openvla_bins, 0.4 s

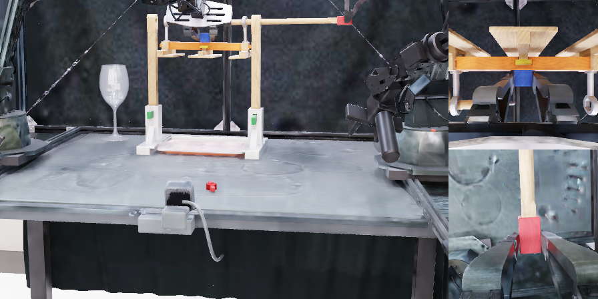R 286 -308 1546, -34 91 25, 19 -19 96, 19. L -46 -274 1604, 13 27 95, -99 -4 14, 24. Camera 321, 1 -98 -19

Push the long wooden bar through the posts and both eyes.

120 129 130 128 128 128 0 128 128 128 128 128 128 0
